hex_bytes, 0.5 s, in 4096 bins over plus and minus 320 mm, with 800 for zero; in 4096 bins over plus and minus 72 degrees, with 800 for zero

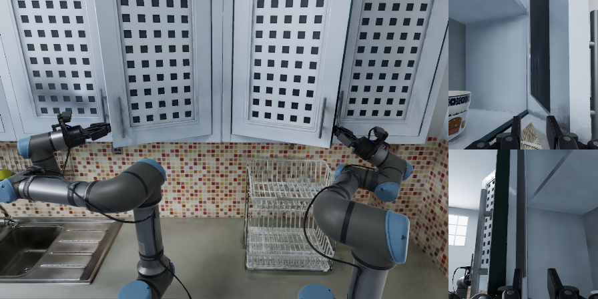R 414 352 1127, -83 -48 29, 34 0 94, 28. L -416 349 1121, 92 -17 36, 36 0 -93, 28. Camera 1057, 0 37 93, 100 0 0

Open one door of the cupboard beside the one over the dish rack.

7C975380685F7EE82FAD47D08A58157AB7F17F8ADF
